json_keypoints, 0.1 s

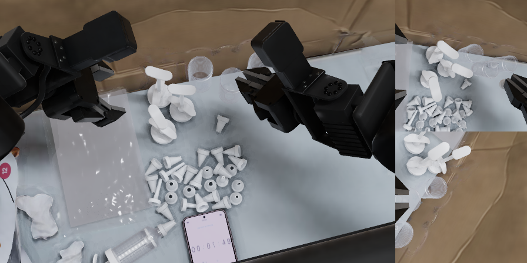R 393 -88 153, 56 36 -75, 53 -85 -1, 10. L 409 119 193, 4 -42 -91, -100 -9 0, 53. Camera 160 45 921, 22 -5 -97, -22 -98 0
{"right": {"points": [325.6, -131.7, 242.8, 385.0, -75.9, 153.5, 400.8, -100.9, 153.2]}, "left": {"points": [403.7, 170.0, 301.5, 372.0, 115.9, 192.8, 445.1, 122.6, 192.9]}}

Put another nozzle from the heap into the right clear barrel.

{"right": {"points": [352.3, -151.5, 245.0, 415.4, -100.0, 156.1, 427.3, -120.1, 156.0]}, "left": {"points": [403.7, 170.2, 301.4, 371.6, 116.0, 192.7, 445.6, 122.8, 192.8]}}
